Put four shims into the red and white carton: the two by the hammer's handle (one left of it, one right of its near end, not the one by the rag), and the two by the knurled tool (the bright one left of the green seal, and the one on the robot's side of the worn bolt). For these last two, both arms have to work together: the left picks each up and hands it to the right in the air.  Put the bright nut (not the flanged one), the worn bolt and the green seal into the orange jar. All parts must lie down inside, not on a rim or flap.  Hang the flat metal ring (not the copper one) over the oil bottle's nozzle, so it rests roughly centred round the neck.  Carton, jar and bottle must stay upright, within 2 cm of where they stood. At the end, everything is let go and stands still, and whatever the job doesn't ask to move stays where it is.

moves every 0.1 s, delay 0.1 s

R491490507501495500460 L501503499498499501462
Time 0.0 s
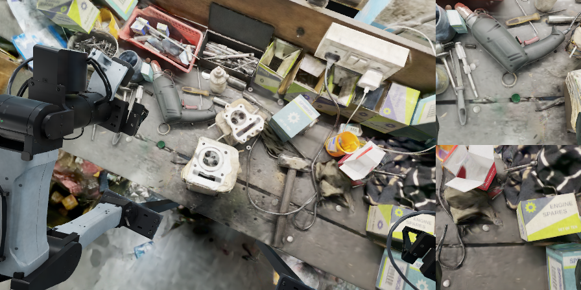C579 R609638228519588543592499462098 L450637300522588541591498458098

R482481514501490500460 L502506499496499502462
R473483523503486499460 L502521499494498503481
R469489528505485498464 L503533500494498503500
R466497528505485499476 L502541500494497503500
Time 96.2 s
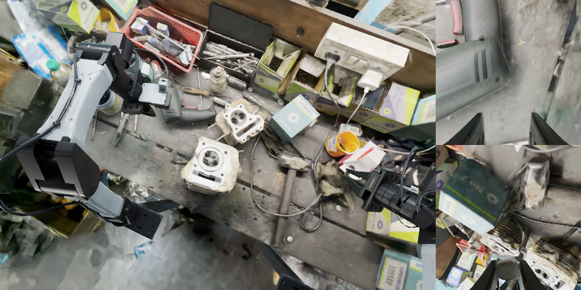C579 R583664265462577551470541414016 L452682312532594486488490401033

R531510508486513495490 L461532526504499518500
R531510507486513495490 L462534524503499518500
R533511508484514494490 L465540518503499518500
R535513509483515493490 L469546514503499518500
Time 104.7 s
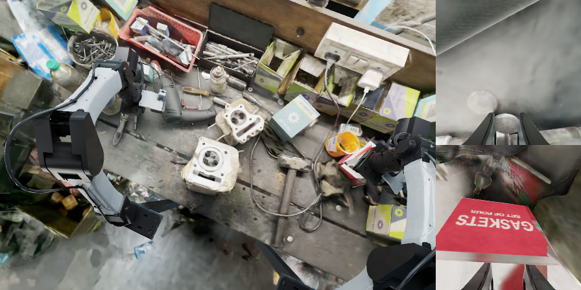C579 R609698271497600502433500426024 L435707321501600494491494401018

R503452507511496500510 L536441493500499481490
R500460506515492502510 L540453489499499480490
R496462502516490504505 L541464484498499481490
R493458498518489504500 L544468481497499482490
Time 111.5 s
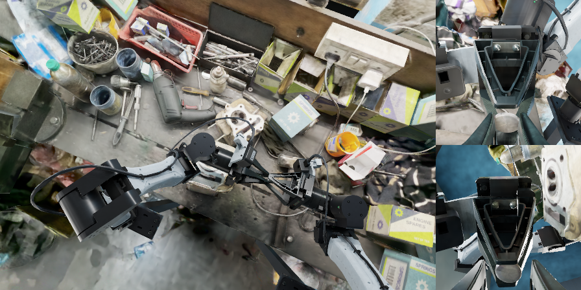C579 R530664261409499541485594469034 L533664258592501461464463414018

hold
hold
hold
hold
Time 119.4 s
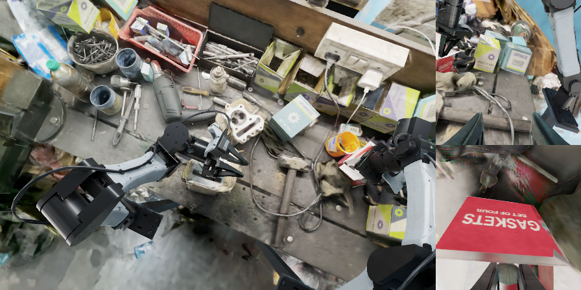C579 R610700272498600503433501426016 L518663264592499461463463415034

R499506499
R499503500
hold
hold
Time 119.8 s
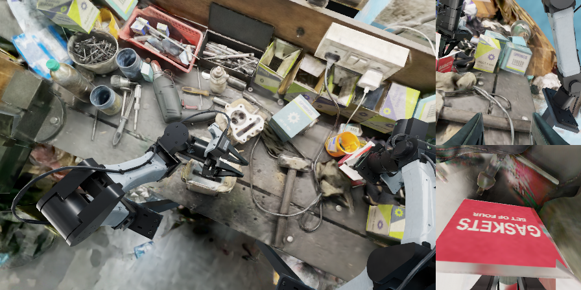C579 R609702272498600503433501426016 L518663264592499461463463415034

hold
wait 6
R500500499500499500514
R500500500500500500508
R500500500500500500505
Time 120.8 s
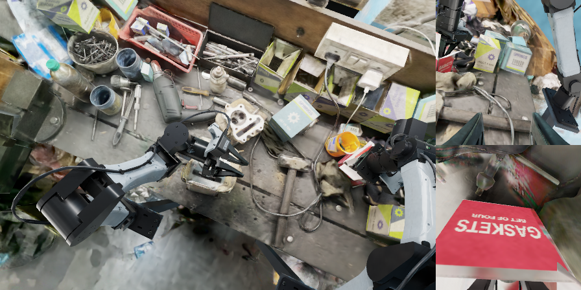C579 R609702271498600503433501426022 L518663264592499461463463415034

hold
hold
hold
hold
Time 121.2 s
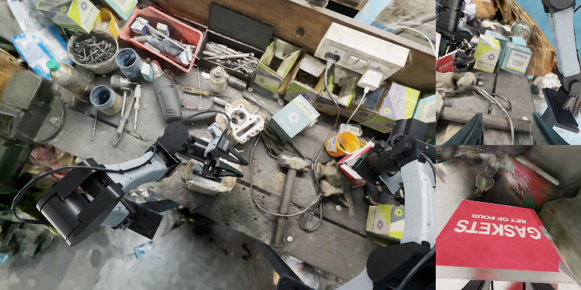C579 R609702271498600503433501426024 L518663264592499461463463415034

R503481504502500499500
R505462509504500499500
R505444510505498498500
R505435509506497498500
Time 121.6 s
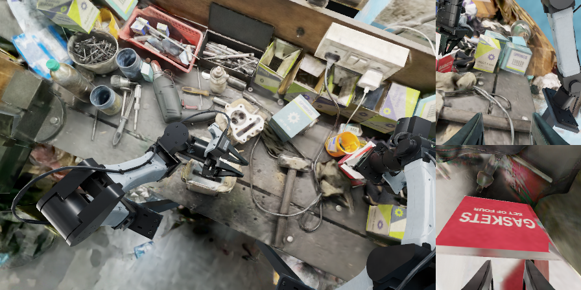C579 R609697272498600502433500426024 L518663264592499461463463415034

R492445491504493498511
R480455477503488498511
R470468466501487499506
R468470464503487498500
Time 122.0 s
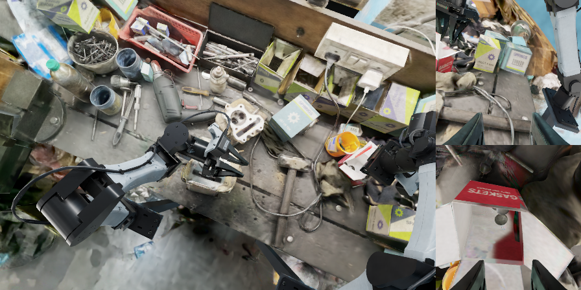C579 R606684268498600501437500422035 L518663264592499461463463415034

R471477465504488498500
R482484476503492498500
R482489476502492499500
R479493473503491499500
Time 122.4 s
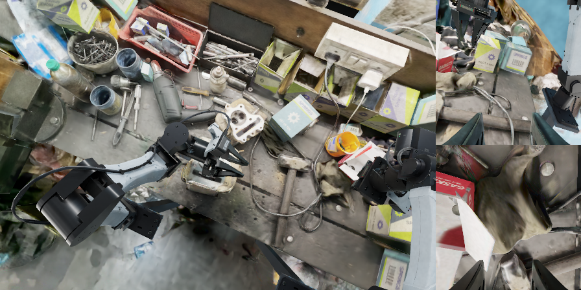C579 R596680257498600500445499416035 L518663264592499461463463415034

R473493468503490499500
R480488477504492499500
R480490478504492498500
R478495475504491499500
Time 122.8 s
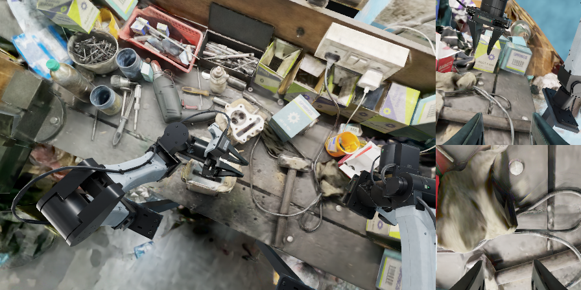C579 R589681249498600499452498412035 L518663264592499461463463415034

R473497469503490499500
R481493478504492499500
R481495479504492499500
R479500476504492499500
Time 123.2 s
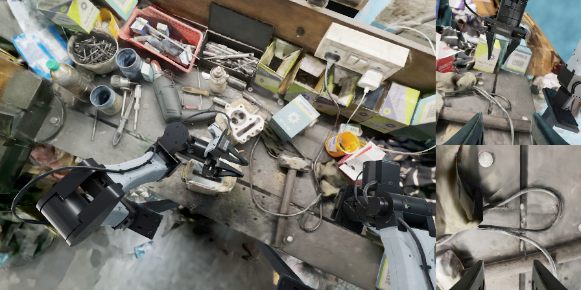C579 R581683240498600499460498408035 L518663264592499461463463415034

R474503470503490499500
R481499478504493499500
R482501480504494499500
R480506478504494499500
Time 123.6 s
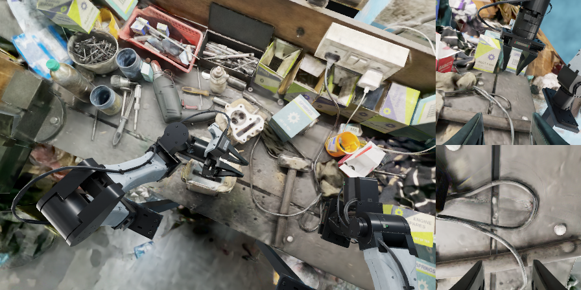C579 R573686232499600499470498405035 L518663264592499461463463415034

R476510472503493499500
R483505480503495500500
R485508481503496500500
R483513482503495500500
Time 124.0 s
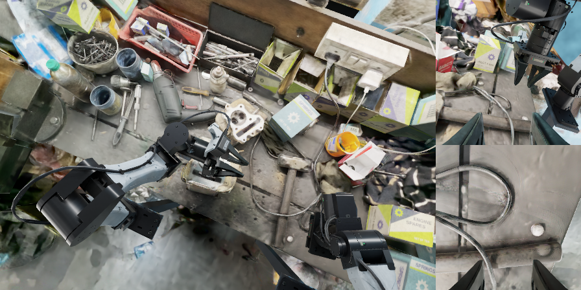C579 R566690224499600499478499402035 L518663264592499461463463415034

R482515479502494500500
R485512483503496500500
R490511488503497500500
R494511492503498500500
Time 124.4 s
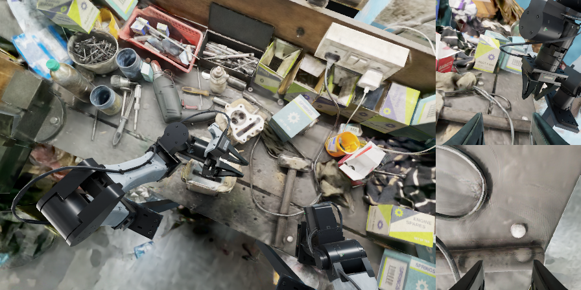C579 R560697217500600499486499401035 L518663264592499461463463415034

R496510495
R497507496502499500500
R498505497502499500500
R498505498502498500500
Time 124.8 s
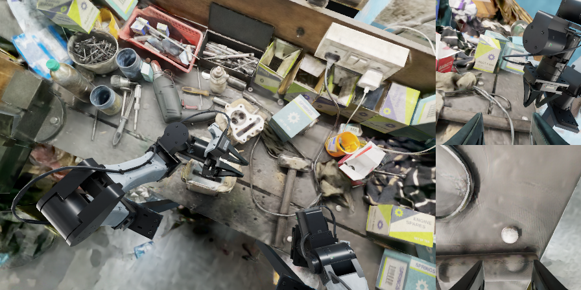C579 R558701215500600499489499401035 L518663264592499461463463415034

R498505498
R498505498
R498505497502499500500
R499502498
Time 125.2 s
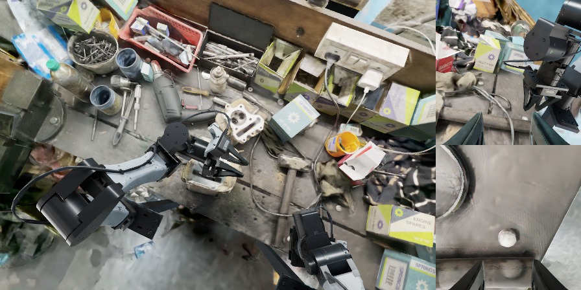C579 R557704215500600500491500400035 L518663264592499461463463415034

hold
R501498501
R500497501
R500497501
R500497501
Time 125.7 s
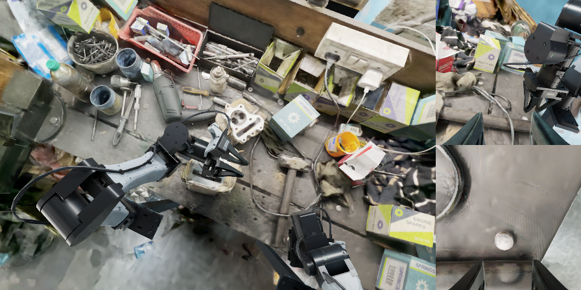C579 R557704214500600499492500400035 L518663264592499461463463415034

R500498501
hold
hold
hold
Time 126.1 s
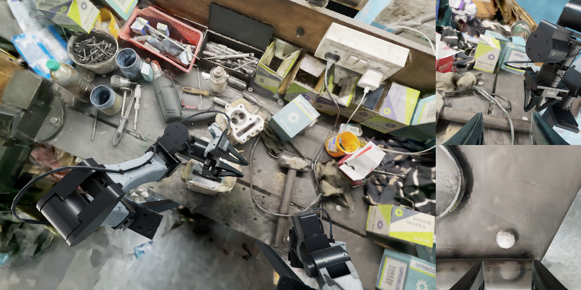C579 R557704214500600501491501400035 L518663264592499461463463415034

R500508501
R499516502
R500515499
R500515497497500499500
R500515497
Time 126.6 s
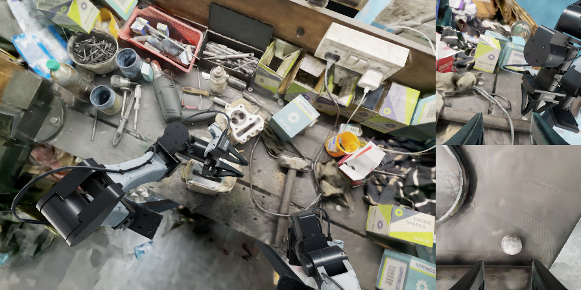C579 R557707216500600503491503400035 L518663264592499461463463415034

R500515497
R501510496497500500500
R501506497
R500504498
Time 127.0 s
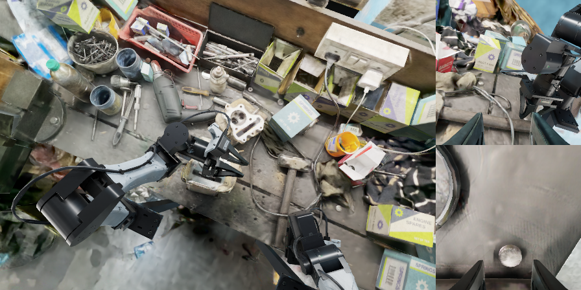C579 R557710215500600503491503400035 L518663264592499461463463415034

R500503499
R500503498
R500503498
R501505498
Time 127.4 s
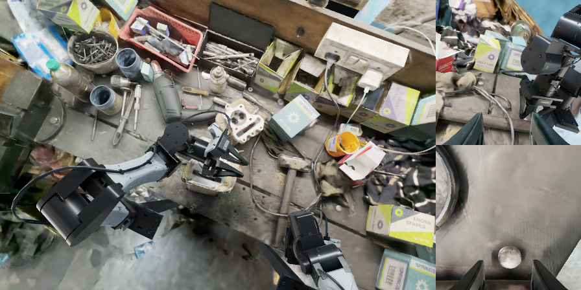C579 R557711215500600503491502400035 L518663264592499461463463415034

R501507497
R500508496
R500509495
R500508496
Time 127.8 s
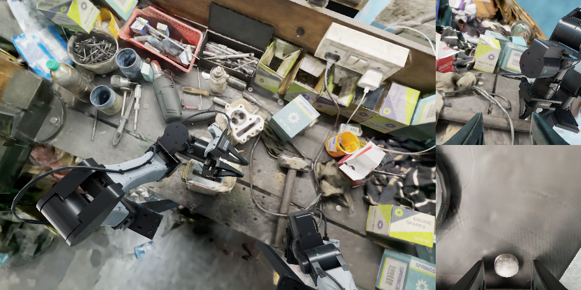C579 R557713215500600502491502400035 L518663264592499461463463415034

R501505496
R501505496
R500505496
R500505496
R500505496
R500505496
R500505496
R500505496
R501505496
R501505496
R500505496
R500505496
R500505496
R500505496499499500472
R500505496498499500472
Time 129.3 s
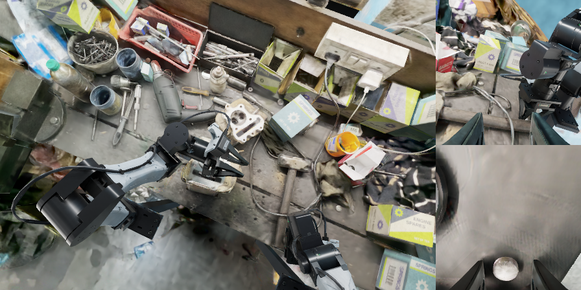C579 R557713214500600502491502400027 L518663264592499461463463415034

R501504496498499500489
R501504496498500500493
R501504496498500500493
R501504496498499500493
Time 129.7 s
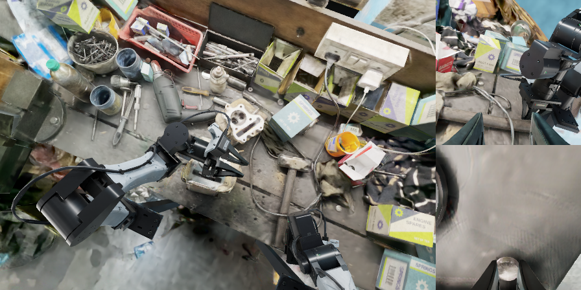C579 R557713215500600503491502400016 L518663264592499461463463415034

R500484504500501500490
R500464511502502501490
R509447525504507502490
R517438540508511503490
R529445543505513502490
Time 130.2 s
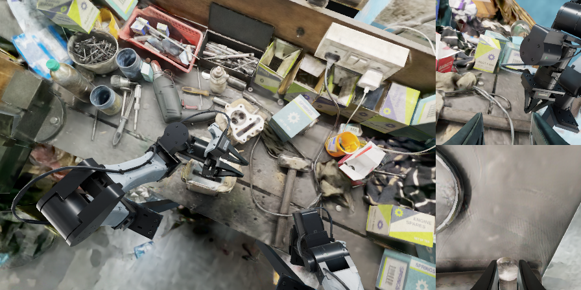C579 R559704216500600500486500401016 L518663264592499461463463415034

R536453544503512502490
R535465541501510501490
R530472537502507501490
R527476534502506501490
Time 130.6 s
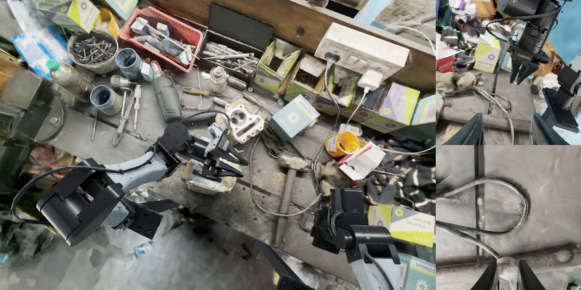C579 R571690229500600501469501405016 L518663265592499461463463415034

R519482524502503501490
R519483525502503502490
R521482527502505502490
R527480535503507502490
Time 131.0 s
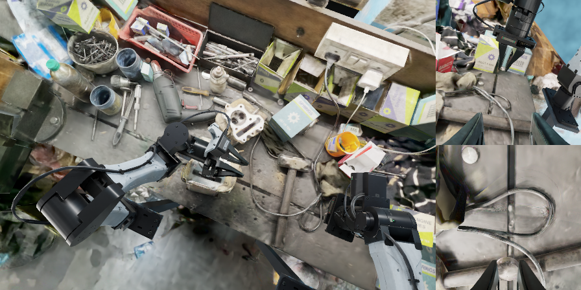C579 R579686237500600501462501408016 L518663265592499461463463415034

R519484525502504501490
R519486526502504501490
R521486528502505502490
R528485535502507501490
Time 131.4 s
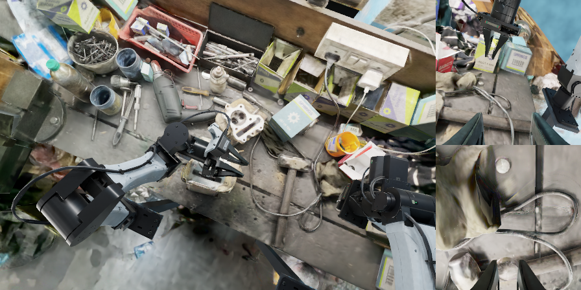C579 R586682246500600501455501411016 L518663265592499461463463415034

R520489525502505501490
R520491526502505501490
R524491528502507502490
R530491535503509502490
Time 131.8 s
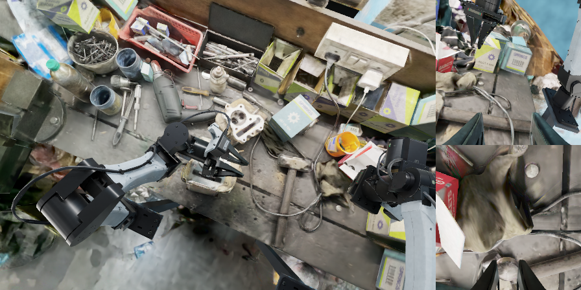C579 R594680254500600501450501414016 L518663265592499461463463415034

R521494525502507502490
R520499524502507501490
R521503527502508501490
R527507533502510502490
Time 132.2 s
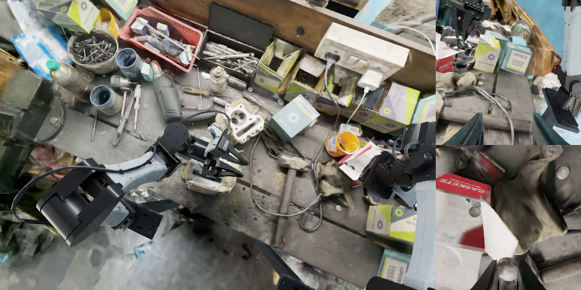C579 R602680263500600502444502417016 L518663265592499461463463415034

R520506522501508502490
R513516515502507502490
R507523511502506501490
R505530510501507502490
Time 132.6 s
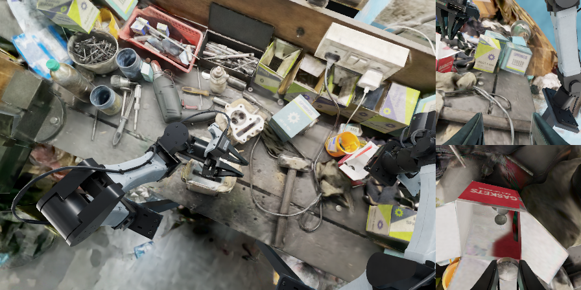C579 R608684270500600503438502422016 L518663265592499461463463415034

R502534502498505503490
R501532499498504503490
R499526498498503503490
R499518498499502502490
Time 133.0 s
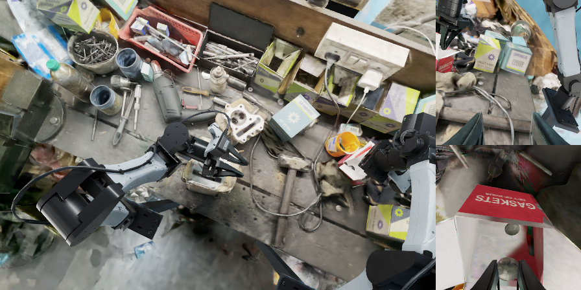C579 R609693272500600504435503424016 L518663265592499461463463415034

R500512498499502502490
R500507498
R500504499
R500504499
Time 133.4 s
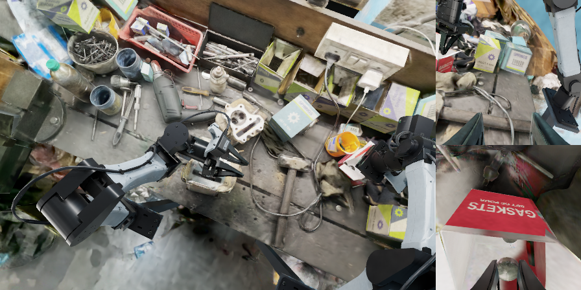C579 R609696272500600503434502425016 L518663265592499461463463415034

R500504499
R500503499
R500507500
R500510500
R499512500
R499512499
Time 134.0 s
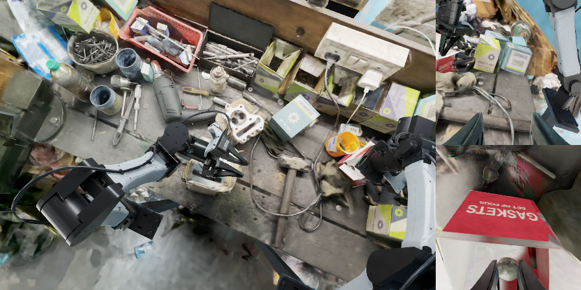C579 R609698272499600504434502425016 L518663265592499461463463415034

R499511499
R499510499
R499508499
R499506499
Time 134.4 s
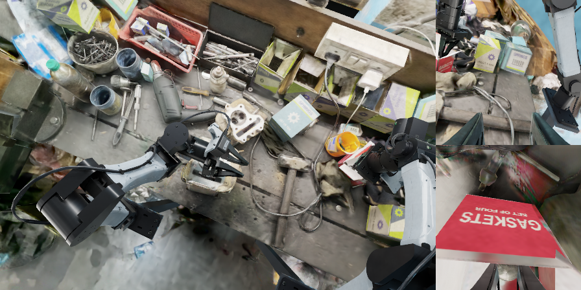C579 R609701272499600504433502425016 L518663265592499461463463415034

R499504500
R499502500
R500502500
hold
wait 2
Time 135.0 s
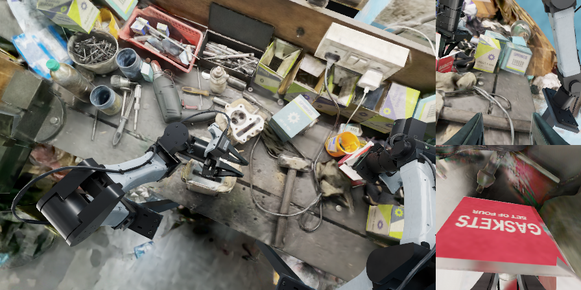C579 R609702272499600503433501425016 L518663265592499461463463415034

hold
hold
R500499500500500500514
R500499500500500500508
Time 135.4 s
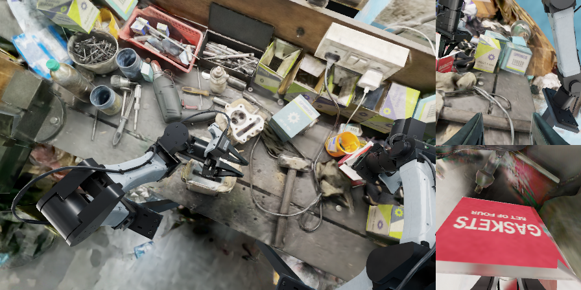C579 R609702272498600503433501425017 L518663265592499461463463415034

hold
hold
hold
hold
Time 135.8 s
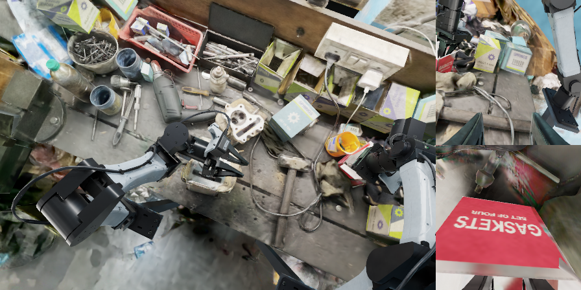C579 R609702272498600503433501425024 L518663265592499461463463415034

hold
R502483505502500499500
R504467509504500499500
R506453511505500498500
R506448510505500498500
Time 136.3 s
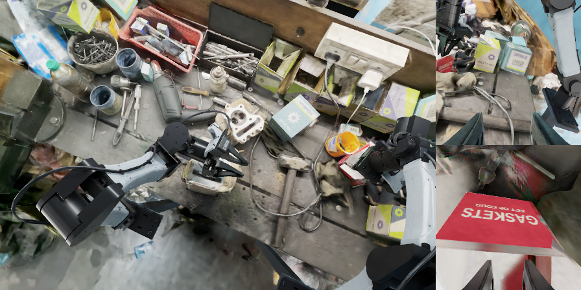C579 R609697272498600503433501425023 L518663265592499461463463415034

R502455502502499499500
R500462496500499500500
R500477497
R502489501
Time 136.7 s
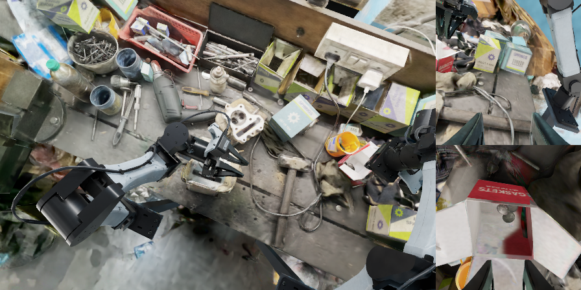C579 R609682272498600503433501426023 L518663265592499461463463415034

R502496503
R501498502
R500497502
R500495502
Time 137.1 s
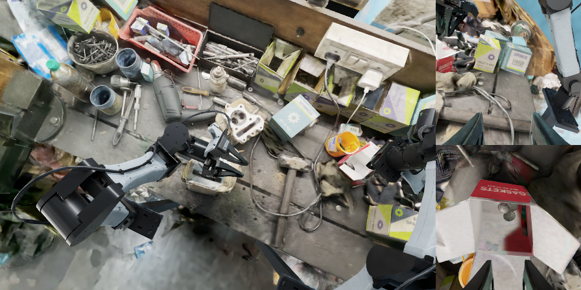C579 R610682272498600503433501426023 L518663265592499461463463415034

R500496501
R500497501
hold
hold
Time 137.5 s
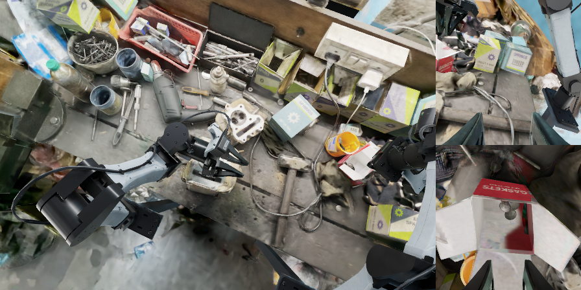C579 R610681272498600504433502425023 L518663265592499461463463415034

hold
hold
hold
hold
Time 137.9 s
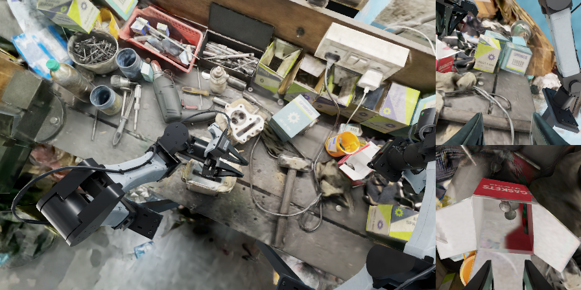C579 R610681272498600504434502425023 L518663265592499461463463415034

hold
hold
hold
hold
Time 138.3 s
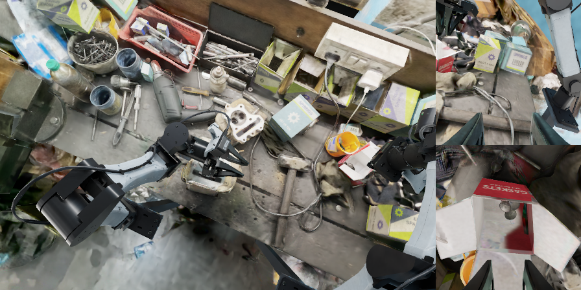C579 R610681272498600504434502425023 L518663265592499461463463415034

hold
hold
hold
hold
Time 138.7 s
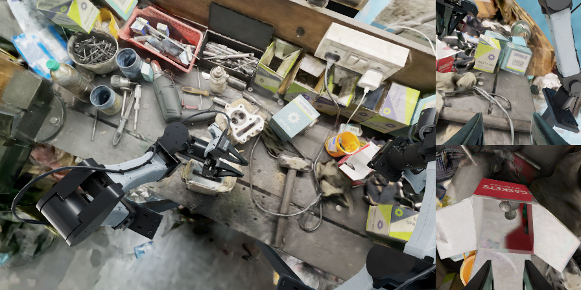C579 R610681272498600504434502425023 L518663265592499461463463415034

done
